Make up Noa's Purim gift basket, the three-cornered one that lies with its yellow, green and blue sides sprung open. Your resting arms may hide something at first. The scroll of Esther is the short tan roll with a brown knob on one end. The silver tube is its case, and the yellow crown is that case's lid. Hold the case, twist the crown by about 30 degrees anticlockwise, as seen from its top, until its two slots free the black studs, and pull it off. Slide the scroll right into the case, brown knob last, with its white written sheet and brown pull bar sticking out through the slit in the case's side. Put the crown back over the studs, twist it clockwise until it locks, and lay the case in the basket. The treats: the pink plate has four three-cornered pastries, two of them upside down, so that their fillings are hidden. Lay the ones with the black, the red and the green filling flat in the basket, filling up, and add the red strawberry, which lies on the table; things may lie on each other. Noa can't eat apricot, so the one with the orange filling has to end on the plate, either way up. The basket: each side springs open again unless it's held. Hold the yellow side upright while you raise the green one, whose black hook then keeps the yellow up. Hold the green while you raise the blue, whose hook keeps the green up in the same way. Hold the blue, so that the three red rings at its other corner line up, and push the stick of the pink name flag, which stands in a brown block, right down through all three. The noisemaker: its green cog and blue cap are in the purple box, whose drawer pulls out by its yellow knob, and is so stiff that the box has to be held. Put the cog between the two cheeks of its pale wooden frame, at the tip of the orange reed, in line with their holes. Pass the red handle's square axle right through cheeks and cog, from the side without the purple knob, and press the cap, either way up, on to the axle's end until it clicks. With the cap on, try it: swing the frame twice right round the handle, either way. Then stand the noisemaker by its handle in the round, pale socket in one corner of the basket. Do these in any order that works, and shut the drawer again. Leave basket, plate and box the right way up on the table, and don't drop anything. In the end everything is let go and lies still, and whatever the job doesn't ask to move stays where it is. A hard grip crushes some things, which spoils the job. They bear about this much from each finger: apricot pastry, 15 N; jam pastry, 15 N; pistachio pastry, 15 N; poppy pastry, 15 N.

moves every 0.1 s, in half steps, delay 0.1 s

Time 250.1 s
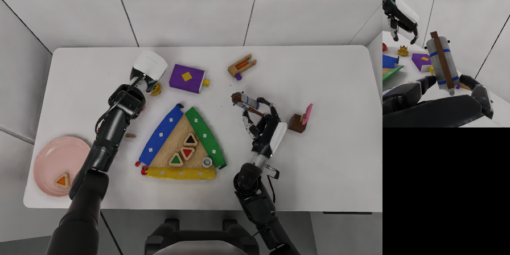C572 R541689324444510583577467555040e559697217 L465698351478597514553500585048e429676265

L488524510
L491512506
L495504503e489492504
L498498502e491492504
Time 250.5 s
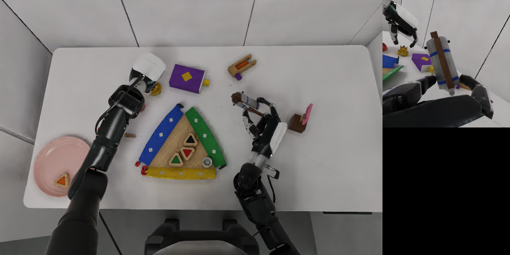C572 R541689324444510583577467555040e559697217 L463702352478597513553501585048e429675265

L495498503
L495494505
L497494505
L497496504
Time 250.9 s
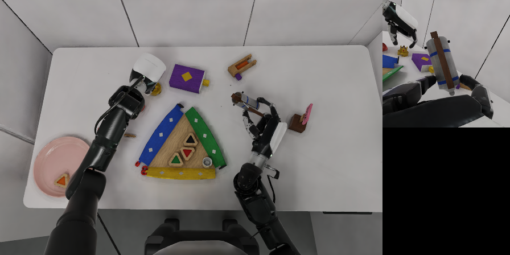C572 R541689324444510583577467555040e559697217 L463703352477597513553501585048e428675265

hold
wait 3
L500512500
L500520500498498500500
L500526498
